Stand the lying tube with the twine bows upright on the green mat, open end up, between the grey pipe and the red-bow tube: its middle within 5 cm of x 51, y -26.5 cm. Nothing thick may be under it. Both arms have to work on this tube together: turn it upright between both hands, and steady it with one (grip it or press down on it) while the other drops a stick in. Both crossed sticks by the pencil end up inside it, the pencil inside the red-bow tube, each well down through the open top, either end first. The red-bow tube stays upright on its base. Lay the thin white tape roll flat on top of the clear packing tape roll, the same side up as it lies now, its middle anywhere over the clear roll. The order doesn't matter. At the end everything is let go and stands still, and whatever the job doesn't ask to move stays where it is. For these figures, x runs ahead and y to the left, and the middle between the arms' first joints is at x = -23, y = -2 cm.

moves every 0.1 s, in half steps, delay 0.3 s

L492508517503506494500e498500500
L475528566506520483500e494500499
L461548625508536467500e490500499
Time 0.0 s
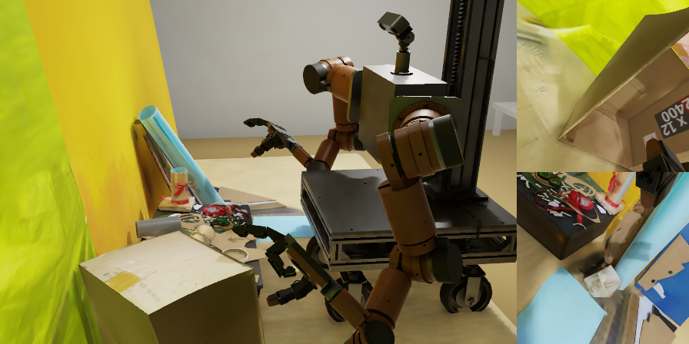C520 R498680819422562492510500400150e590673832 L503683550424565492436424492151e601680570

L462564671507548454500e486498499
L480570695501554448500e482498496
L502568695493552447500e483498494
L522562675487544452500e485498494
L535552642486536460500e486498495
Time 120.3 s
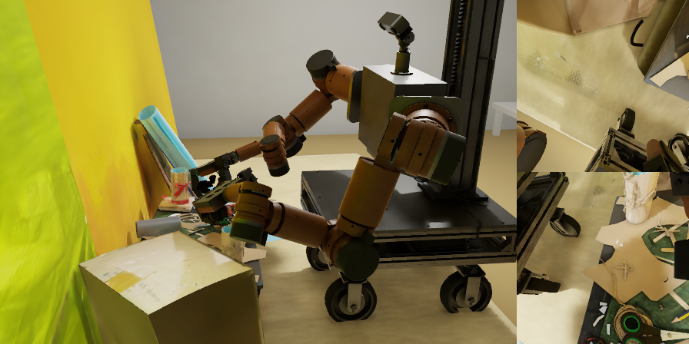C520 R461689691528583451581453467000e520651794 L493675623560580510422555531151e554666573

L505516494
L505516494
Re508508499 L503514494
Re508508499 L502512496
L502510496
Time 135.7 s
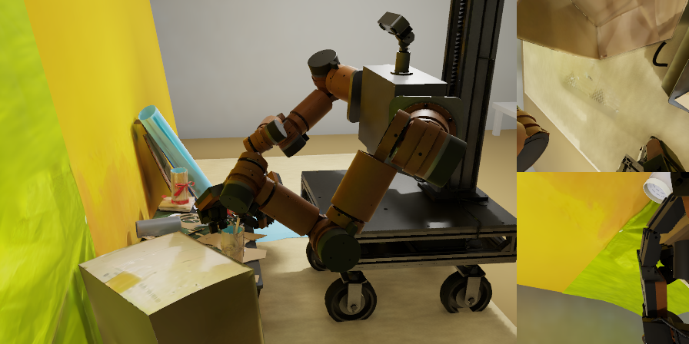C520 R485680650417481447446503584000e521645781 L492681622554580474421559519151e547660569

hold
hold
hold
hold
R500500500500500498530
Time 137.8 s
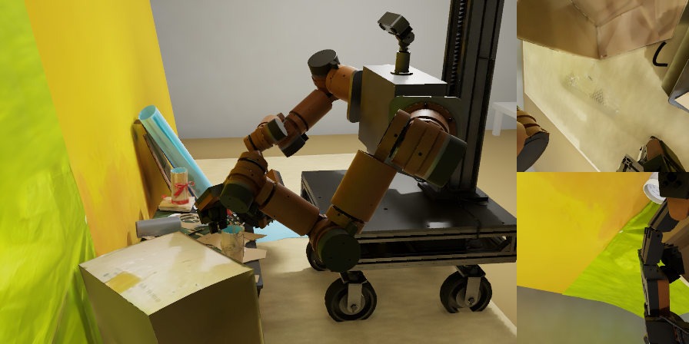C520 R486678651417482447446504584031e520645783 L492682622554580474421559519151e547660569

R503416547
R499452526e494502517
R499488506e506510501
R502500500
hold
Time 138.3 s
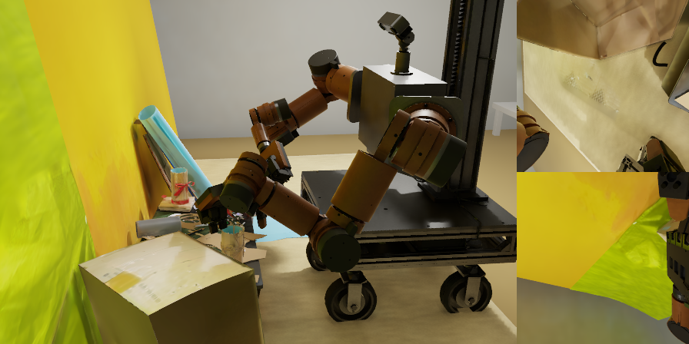C520 R488657662417482447446503584031e512642794 L492682622554580474421559519151e547660569

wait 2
R498502500500498504500e500500500
R492510501503496512500e500500500
R486520503510496523500e500498498
R480528502512492537500e498496498
R476536503515486548500e498496498
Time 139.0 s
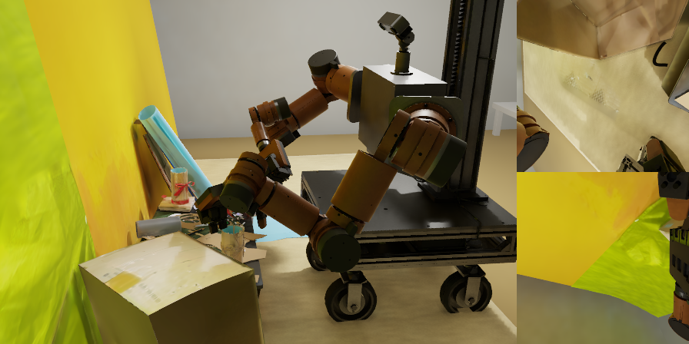C520 R488657662418479446445501583031e513643794 L492682622554580474421559519151e547660569

R471544507522484557500e500496498
R473550509527480565500e500496496
R475554511531474570500e500496496
R474562513537468574500e498496496
R476568520542464577500e498496496
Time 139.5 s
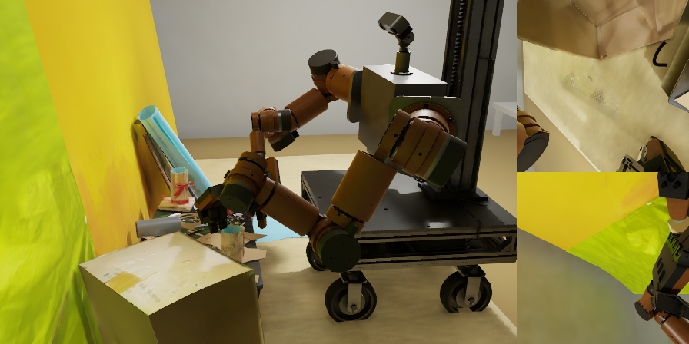C520 R481666663440457432443464574031e513642793 L492682622554580474421559519151e547660569

R477574526548460579500e500496496
R477580532554456580500e500496496
R476580540558456578500e500498496
R471582551564454579500e500498496
R466580559567454575500e500498496
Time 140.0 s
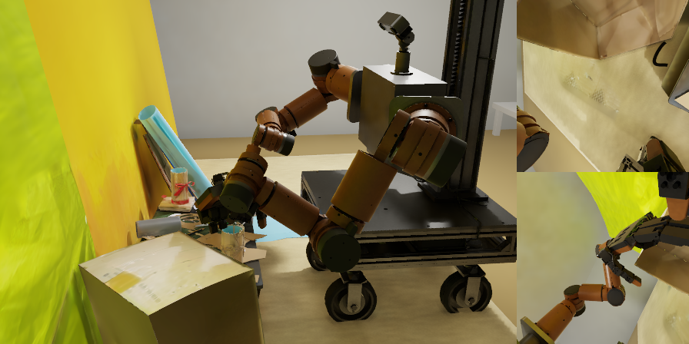C520 R475684669501468405474408531031e513641792 L492682622554580474421559519151e547660569

R459574566569456574500e500500496
R452564571571458570500e502500496
R450550573572460566500e502502496
R446536573570464564500e502502496
R446524571568468561500e502502496
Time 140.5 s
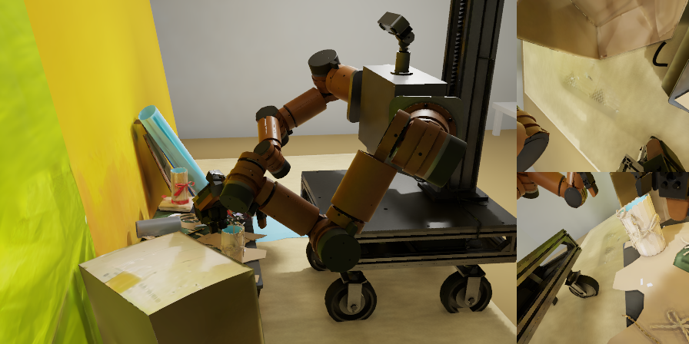C520 R465704684539545420545415474031e513640791 L492682622554580474421559519151e547660569

R451508561561472555500e500502498
R454498554555476550500e500502498
R459492546550480543500e502502498
R468490537542484537500e502502498
R475488528533488532500e502502498
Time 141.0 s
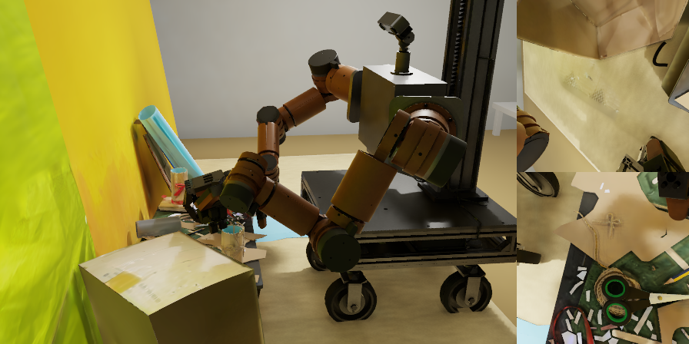C520 R452710702513597478589479460031e513641790 L492682622554580474421559519151e547660569

R484490520524492523500e500502498
R491494513515496512500e500500500
R495498506506498505500e500500500
hold
hold
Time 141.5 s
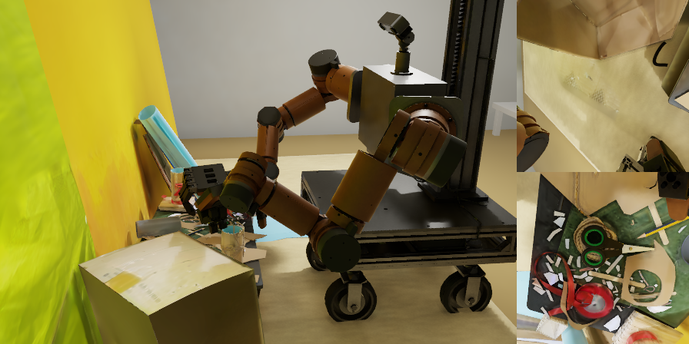C520 R445707709486599509594516470031e514641790 L492682622554580474421559519151e547660569

hold
hold
R496512502502500500495
R492522501502500500495
R492526499
R494520499e520524498
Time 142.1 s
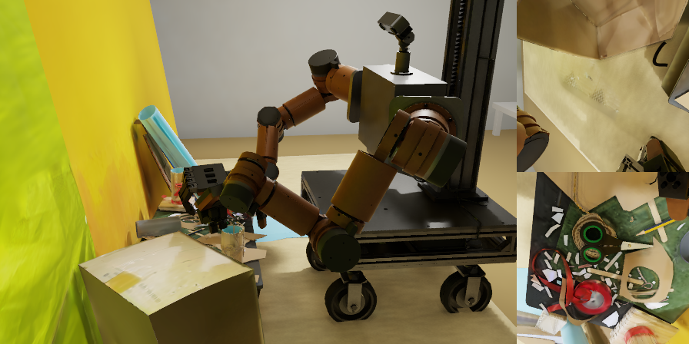C520 R444708710484598510594518471029e514642790 L492682622554580474421559519151e547660569

R496518502502500500495e522526500
R496522502500502500495
R496518500
R498516500
R498514502
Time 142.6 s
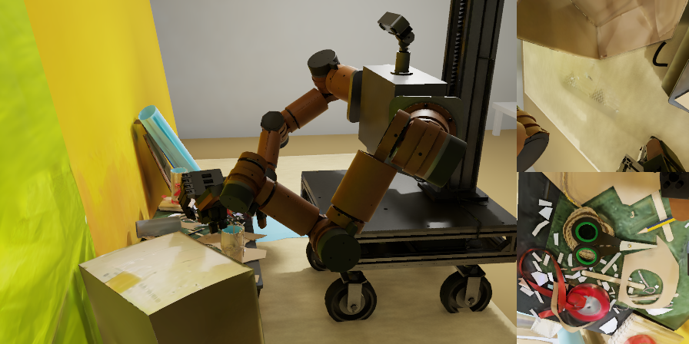C520 R443713710484598511594518471021e518646788 L492682622554580474421559519151e547660569

R498514502
R496512500
R496510500
R498510500e516516500
R500506500e514514501
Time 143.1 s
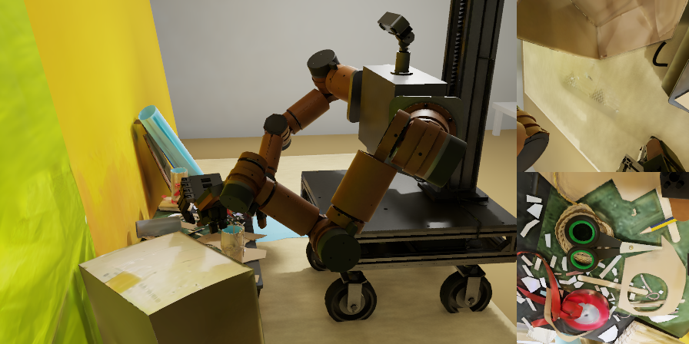C520 R442717710484598511594519471021e521648786 L492682622554580474421559519151e547660569

R500508502
R498508500
R500508500
R500506500
R500506502
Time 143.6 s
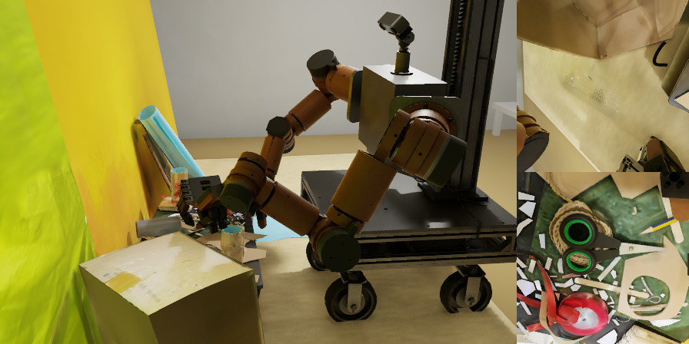C520 R441719710484598511594519471021e524651785 L492682622554580474421559519151e547660569

R500506502
R500504500
R500504500
R500506500
R500506500
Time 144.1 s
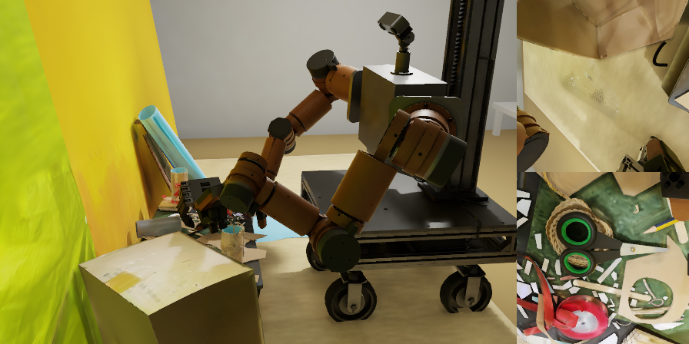C520 R441721710484598511594519471021e525652784 L492682622554580474421559519151e547660569

R500504500
R500504500
R500506500
R498506500
R498504500
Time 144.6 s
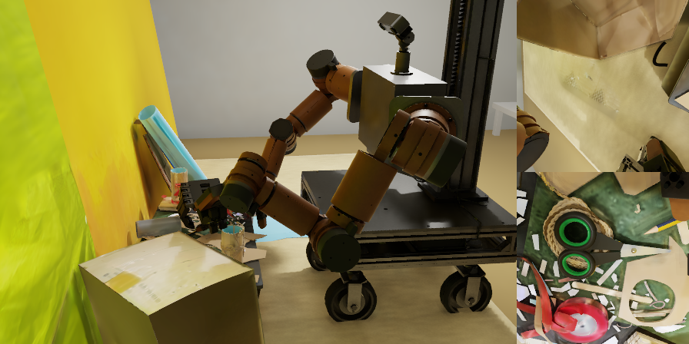C520 R441722710484598511594519471021e526652783 L492682622554580474421559519151e547660569

R500502502
hold
hold
hold
hold
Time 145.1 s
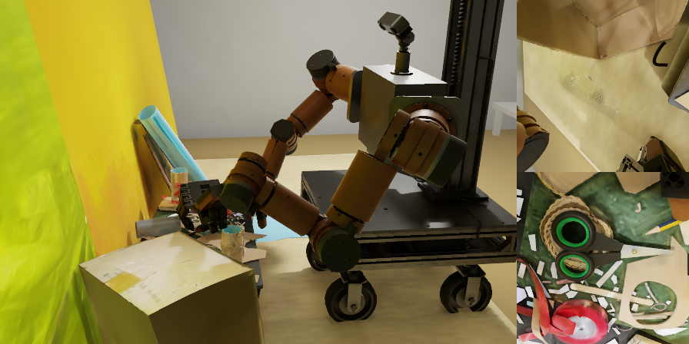C520 R441723710484598511594519471021e527653783 L492682622554580474421559519151e547660569

R500502500
R500504500
R502506498
R502504498
R500504500
R500504500
R500504500
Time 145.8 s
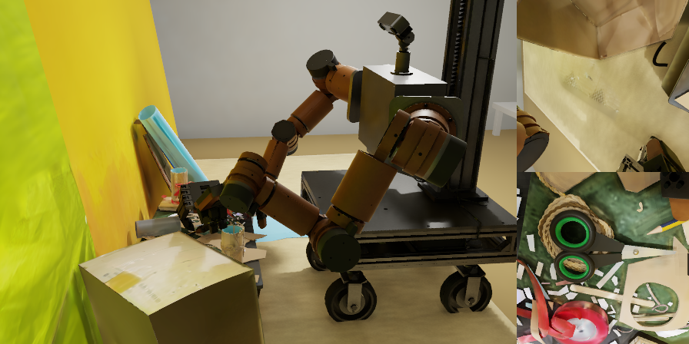C520 R441724710484598511594519471021e528653782 L492682622554580474421559519151e547660569

R500504500
R500504500
R500504500
R500500500
hold
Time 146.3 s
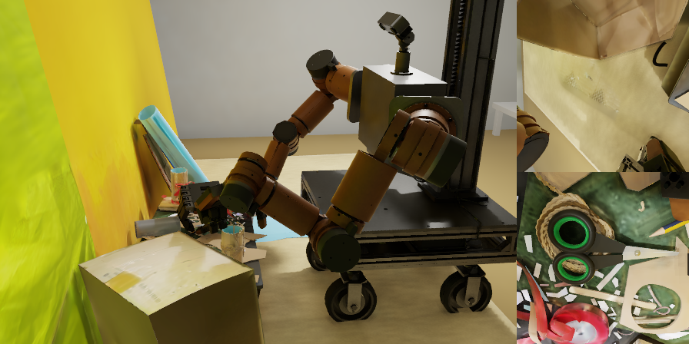C520 R441725710484598511594519471021e530654781 L492682622554580474421559519151e547660569

hold
hold
hold
hold
R500502500
